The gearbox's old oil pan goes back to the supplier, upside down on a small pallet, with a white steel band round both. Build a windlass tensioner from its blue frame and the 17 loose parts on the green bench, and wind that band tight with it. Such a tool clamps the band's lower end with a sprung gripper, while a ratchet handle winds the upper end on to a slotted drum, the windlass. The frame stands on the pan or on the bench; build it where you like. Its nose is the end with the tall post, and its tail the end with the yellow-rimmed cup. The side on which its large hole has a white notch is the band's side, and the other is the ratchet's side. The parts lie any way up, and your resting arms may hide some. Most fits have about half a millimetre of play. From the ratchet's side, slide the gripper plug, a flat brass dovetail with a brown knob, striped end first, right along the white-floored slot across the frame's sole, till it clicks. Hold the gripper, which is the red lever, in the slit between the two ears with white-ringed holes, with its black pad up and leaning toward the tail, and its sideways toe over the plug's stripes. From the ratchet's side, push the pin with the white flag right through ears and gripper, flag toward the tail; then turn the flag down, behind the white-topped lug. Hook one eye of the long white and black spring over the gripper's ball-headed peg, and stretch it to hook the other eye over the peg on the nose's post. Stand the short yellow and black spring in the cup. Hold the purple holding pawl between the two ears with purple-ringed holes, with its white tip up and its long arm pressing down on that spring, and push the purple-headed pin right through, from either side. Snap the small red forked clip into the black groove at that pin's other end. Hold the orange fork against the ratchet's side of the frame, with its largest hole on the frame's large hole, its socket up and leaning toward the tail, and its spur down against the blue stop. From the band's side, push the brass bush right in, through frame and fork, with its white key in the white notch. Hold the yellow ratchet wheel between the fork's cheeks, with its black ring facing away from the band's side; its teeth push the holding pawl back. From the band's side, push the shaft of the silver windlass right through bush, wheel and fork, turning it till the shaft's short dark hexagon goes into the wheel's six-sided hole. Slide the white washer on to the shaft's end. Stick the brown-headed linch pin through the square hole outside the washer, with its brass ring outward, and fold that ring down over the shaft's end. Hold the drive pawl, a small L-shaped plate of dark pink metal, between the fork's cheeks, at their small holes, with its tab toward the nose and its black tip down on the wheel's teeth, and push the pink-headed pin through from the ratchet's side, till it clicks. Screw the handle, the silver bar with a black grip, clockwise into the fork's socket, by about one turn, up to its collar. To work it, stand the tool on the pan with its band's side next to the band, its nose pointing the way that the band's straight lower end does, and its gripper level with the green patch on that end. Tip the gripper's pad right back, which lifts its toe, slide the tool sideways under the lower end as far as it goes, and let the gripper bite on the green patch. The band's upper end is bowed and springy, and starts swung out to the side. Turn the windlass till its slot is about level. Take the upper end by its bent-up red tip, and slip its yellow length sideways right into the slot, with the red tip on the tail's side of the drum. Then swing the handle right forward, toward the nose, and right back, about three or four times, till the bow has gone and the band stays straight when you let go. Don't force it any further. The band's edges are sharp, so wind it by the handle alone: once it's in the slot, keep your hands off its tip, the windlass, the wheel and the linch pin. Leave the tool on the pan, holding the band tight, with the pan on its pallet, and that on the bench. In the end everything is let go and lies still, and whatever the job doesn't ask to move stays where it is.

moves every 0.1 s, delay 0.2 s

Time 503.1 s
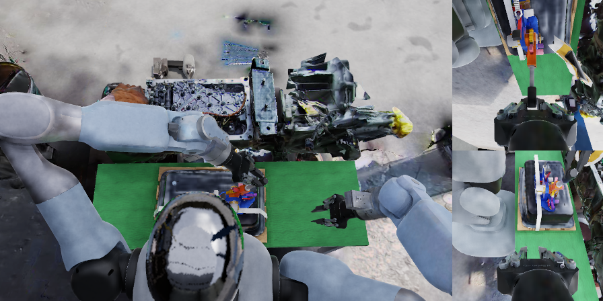C567 R566756306455589504502496600026e602631233 L531743327562576483515510598020e404645329

L513509499
L510509499499500502490
L510510499499499502490
L510510499
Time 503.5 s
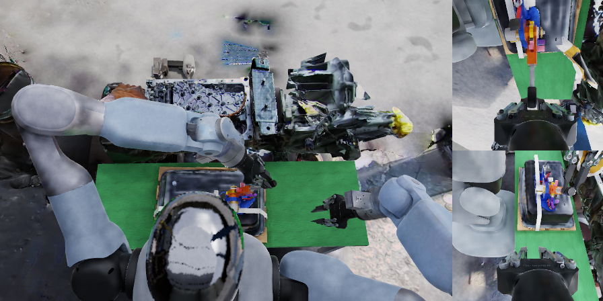C567 R566756306455589504502496600026e602631233 L536748327559579482514512598020e413646333

L508508499499499502490
L508508499
L507507499
L507506499499499501490
